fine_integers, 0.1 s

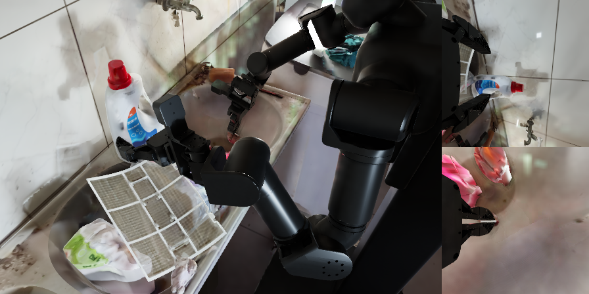R 478 -176 -139, 19 -3 -98, -7 -100 1, 5. L 480 325 284, 93 -27 -26, -27 -96 1, 105. Camera 1 770 868, 34 -60 -72, -87 -49 0
47771,-17622,-13876,31060,-1055,3008,467,47997,32543,28424,23442,-3158,17839,10520

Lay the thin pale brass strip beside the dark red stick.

47142,-17508,-9469,31045,-1067,2962,0,47997,32543,28424,23442,-3158,17839,10520
